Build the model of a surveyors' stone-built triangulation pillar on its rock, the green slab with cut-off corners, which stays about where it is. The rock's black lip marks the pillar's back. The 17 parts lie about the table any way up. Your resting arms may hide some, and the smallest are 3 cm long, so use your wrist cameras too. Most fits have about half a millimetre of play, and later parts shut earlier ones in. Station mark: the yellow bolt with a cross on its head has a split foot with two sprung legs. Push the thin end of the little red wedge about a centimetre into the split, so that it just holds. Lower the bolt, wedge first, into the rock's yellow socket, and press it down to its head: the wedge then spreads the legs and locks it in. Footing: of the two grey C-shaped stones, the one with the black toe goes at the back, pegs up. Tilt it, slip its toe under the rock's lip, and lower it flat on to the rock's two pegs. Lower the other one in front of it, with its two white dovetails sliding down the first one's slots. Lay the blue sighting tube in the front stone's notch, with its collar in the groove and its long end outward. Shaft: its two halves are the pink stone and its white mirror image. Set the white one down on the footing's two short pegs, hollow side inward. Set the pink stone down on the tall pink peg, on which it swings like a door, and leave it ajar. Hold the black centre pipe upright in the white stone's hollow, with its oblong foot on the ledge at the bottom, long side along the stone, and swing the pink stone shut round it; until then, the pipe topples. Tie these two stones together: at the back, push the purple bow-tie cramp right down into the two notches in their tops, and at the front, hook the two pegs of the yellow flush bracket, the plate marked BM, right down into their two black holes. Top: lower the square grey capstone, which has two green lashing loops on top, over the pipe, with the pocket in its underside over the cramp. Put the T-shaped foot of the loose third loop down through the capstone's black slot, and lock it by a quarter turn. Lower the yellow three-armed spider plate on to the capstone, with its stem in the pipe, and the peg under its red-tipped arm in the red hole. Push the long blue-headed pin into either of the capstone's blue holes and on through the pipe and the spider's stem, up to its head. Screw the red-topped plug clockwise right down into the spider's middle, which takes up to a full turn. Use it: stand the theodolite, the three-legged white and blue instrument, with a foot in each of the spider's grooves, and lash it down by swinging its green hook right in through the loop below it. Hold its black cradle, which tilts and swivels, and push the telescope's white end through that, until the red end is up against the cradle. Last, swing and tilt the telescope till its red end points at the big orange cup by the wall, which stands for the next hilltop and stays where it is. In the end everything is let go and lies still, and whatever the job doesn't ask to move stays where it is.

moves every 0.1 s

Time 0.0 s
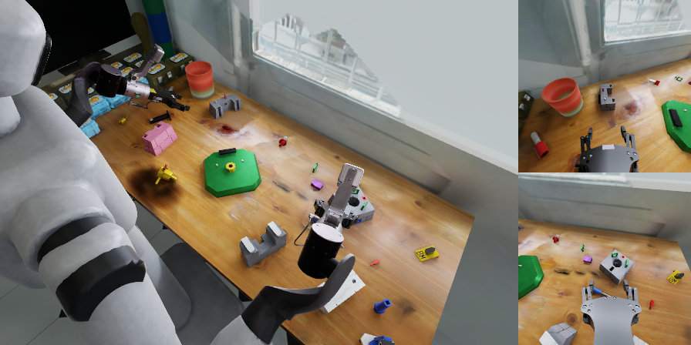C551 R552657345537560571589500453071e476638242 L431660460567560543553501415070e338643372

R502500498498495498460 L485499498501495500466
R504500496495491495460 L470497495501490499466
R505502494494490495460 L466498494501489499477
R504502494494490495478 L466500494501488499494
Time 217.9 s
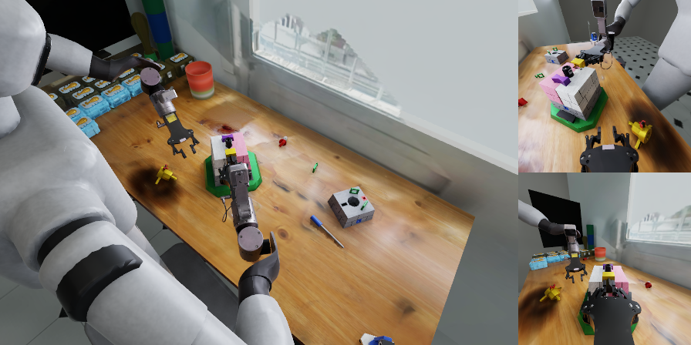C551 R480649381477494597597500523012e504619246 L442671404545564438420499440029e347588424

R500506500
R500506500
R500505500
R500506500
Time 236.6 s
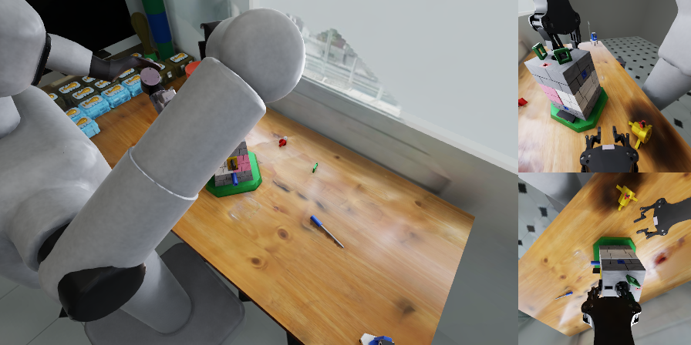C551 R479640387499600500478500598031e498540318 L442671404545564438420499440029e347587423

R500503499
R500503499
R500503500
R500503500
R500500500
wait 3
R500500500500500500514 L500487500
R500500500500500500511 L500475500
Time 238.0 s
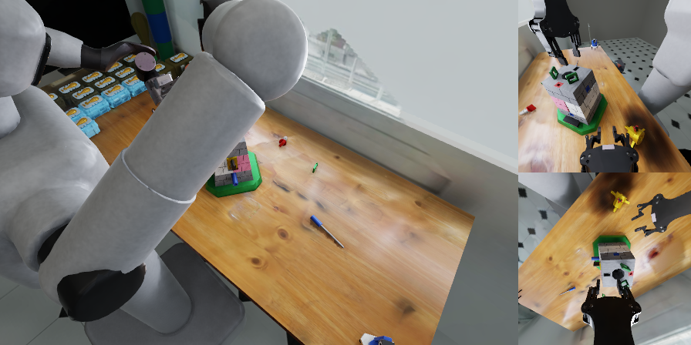C551 R481629388497600504484496599041e499536313 L443658404545564438420499440029e343584422

R516495499508514506500
R517499498508515506500
R517503498508515507500
R517504497508515507500
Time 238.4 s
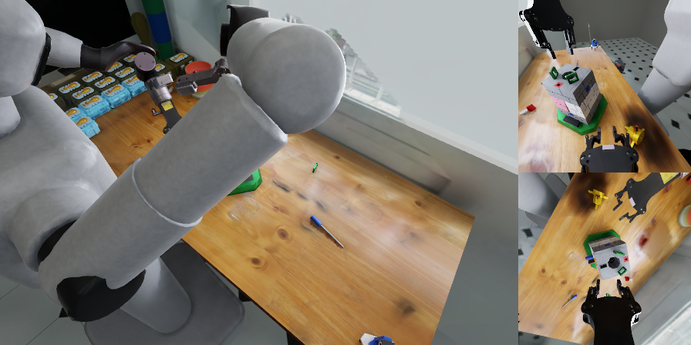C551 R488628389491598518506483598041e506537303 L442658404545564438420499440029e343584422

R516507497508515507500
R516508497508515507500
R516509496507515507500e521521474
R516509497507515507500e521524474
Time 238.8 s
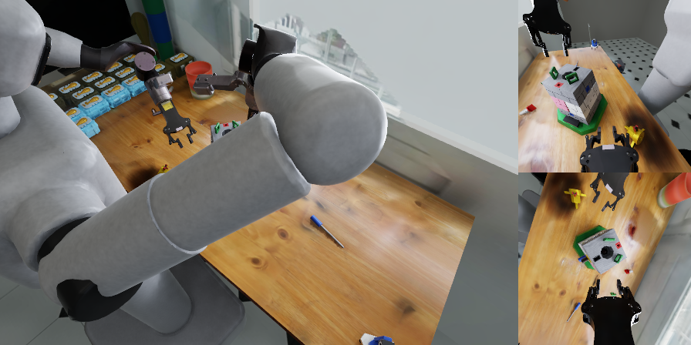C551 R495631389488594532529473592041e513543293 L442658404545564438420499440029e343584422

R513510498508515508500
R513510498508515508500
R514511498508515507500
R515511498508515507500
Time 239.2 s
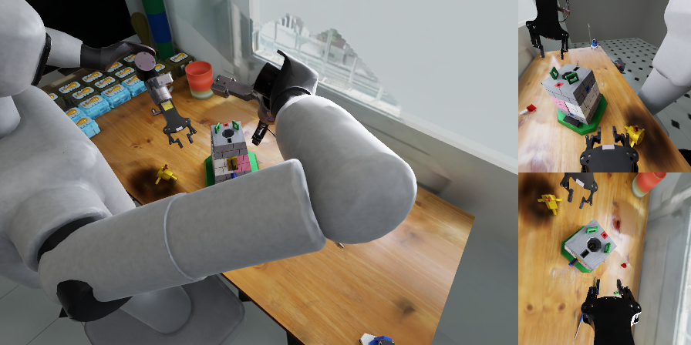C551 R502634390488588547551466579041e519551284 L442658404545564438420499440029e343584422

R514512497508515508500
R515513497508515507500
R514514497508515507500
R514514498508515508500e507527479
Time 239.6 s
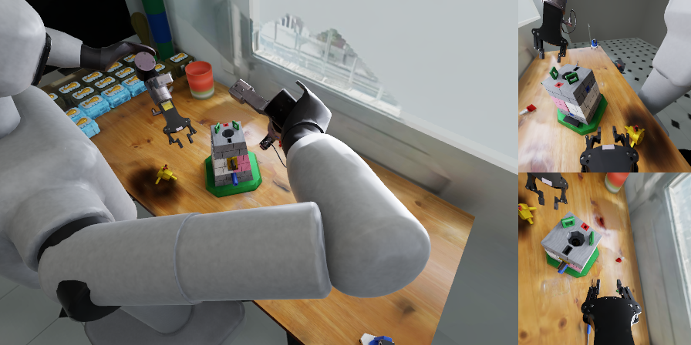C551 R509638390492580560570462560041e522559275 L442658404545564438420499440029e343584422

R514516498508515508500e506528481
R514517498508515508500
R513517497508514507500
R514517498508514507500
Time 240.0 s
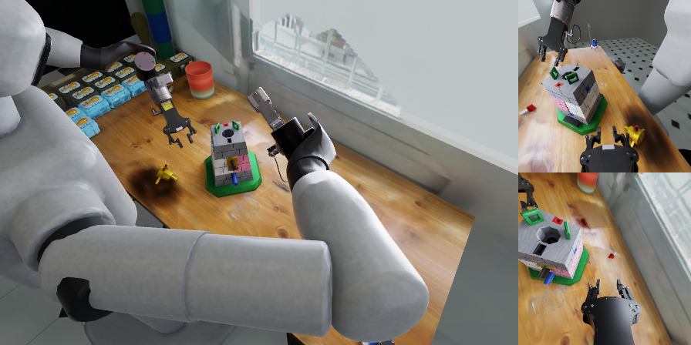C551 R517644390499571571585463538041e523568269 L442658404545564438420499440029e343584422

R513519498508515508500
R514519498508515507500
R514520497508515507500
R513521498508515508500
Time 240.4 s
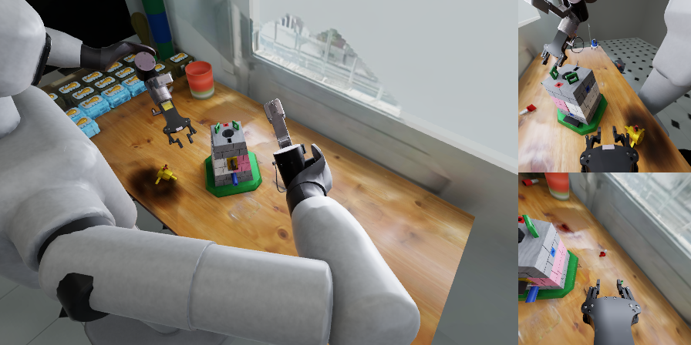C551 R524650390509561578594469514041e524575267 L442658404545564438420499440029e343584422

R514522498508515508500
R515522498508514507500e500523498
R515523498508514507500e499524500
R516524497508515507500
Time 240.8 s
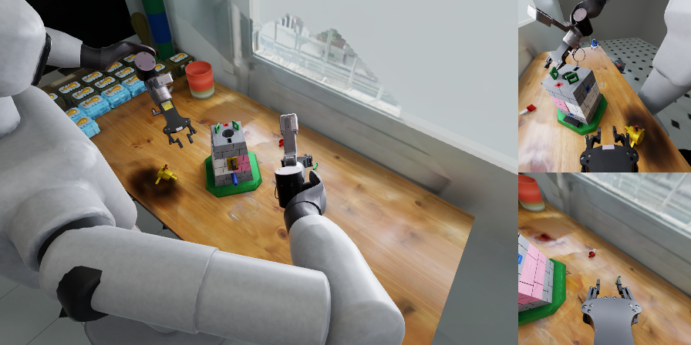C551 R531658390521552583597478489041e524584267 L442658404545564438420499440029e343584422

R515526498507515507500
R514526499507515508500
R512526499507514507500
R510523499507512505500
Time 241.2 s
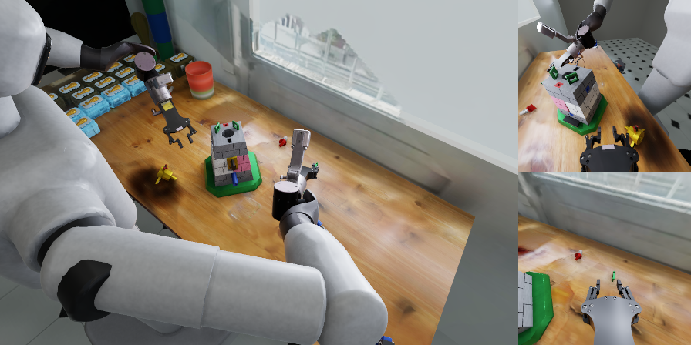C551 R538667390534545582594489467041e523591270 L442658404545564438420499440029e343584422

R507520499505509505500
R506516499503507504500
R505512500503505503500
R503510500503504502500e497513502
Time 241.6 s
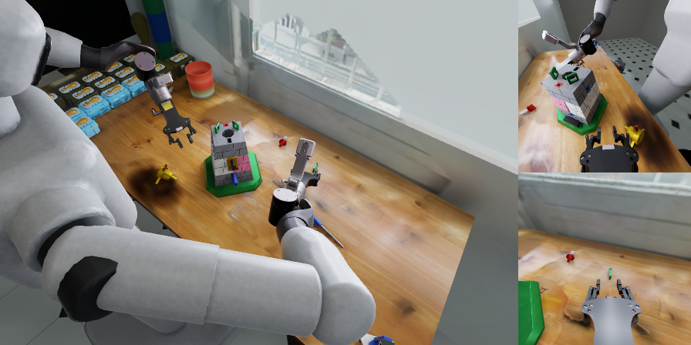C551 R541672390540543581590495458041e523596273 L442658404545564438420499440029e343584422

R503509500502504502500e497512501
R502508500502503502500
R502507500502503502500
R502507500502503502500
